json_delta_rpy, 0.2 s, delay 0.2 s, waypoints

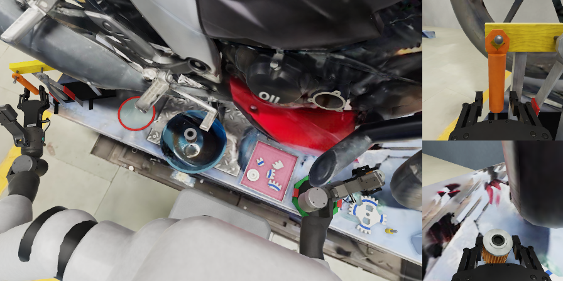R 442 -404 67, 63 -75 -20, -76 -65 5, 44. L 270 739 142, 86 52 2, 52 -86 0, 39. Camera 106 39 904, 28 12 -95, 38 -92 0

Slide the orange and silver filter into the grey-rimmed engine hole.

{"right": {"position": {"x": -5.9, "y": 22.9, "z": 13.1}, "rotation": {"roll": 3.5, "pitch": -1.6, "yaw": 1.1}, "grip": 0.00}, "left": {"position": {"x": -0.2, "y": -0.1, "z": -0.1}, "rotation": {"roll": -0.1, "pitch": 0.4, "yaw": 0.0}, "grip": 0.56}}
